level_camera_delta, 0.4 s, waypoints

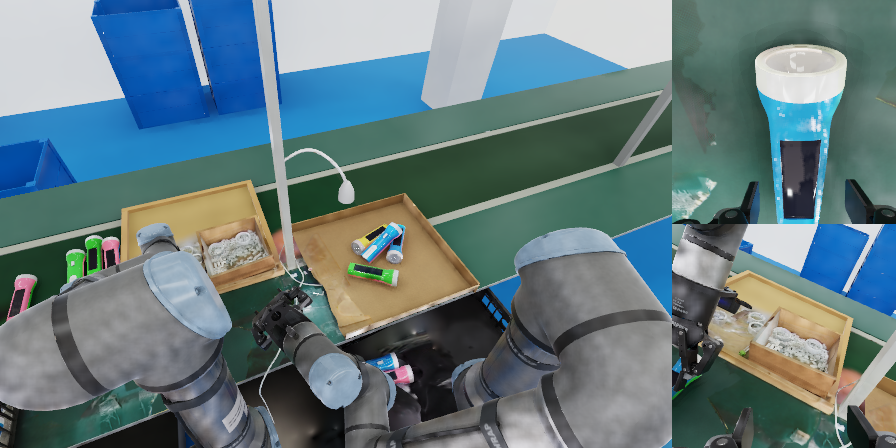R -143 713 439, -50 45 74, 69 -31 65, 66. L -375 903 452, 15 92 -36, 93 0 38, 60. Camera 962, 1 72 70, 100 -1 0

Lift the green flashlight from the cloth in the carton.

R500500500500500499499 L498491501500500500499
